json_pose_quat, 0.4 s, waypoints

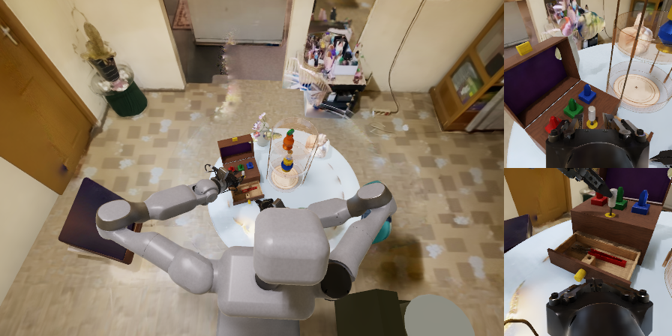R 419 47 34, 52 62 -59, 77 -64 0, 0. L 519 121 141, 62 -44 -65, -58 -82 0, 33. Camera -93 43 1331, 48 2 -88, 5 -100 0
{"right": {"position": [0.419, 0.047, 0.034], "rotation": [0.193, -0.808, -0.377, -0.409], "gripper": 0.000}, "left": {"position": [0.519, 0.121, 0.141], "rotation": [0.127, 0.864, -0.276, 0.402], "gripper": 0.033}}

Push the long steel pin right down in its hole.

{"right": {"position": [0.419, 0.047, 0.033], "rotation": [0.192, -0.809, -0.377, -0.409]}, "left": {"position": [0.529, 0.116, 0.132], "rotation": [0.126, 0.865, -0.273, 0.401], "gripper": 0.032}}
